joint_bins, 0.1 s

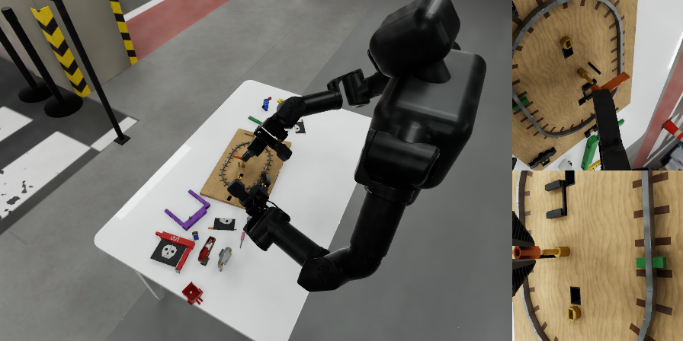R joints -42 -15 56 -76 97 -38 56, 531 3 77, 49 6 -87, -11 99 1, 12. L joints 2 34 -20 -93 52 28 -22, 433 95 85, 52 -74 -42, -45 -66 61, 100. Camera 49 745 1082, 31 -55 -78, -87 -50 0

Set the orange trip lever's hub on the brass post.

128 128 128 128 128 128 128 0 128 128 128 128 128 128 128 255
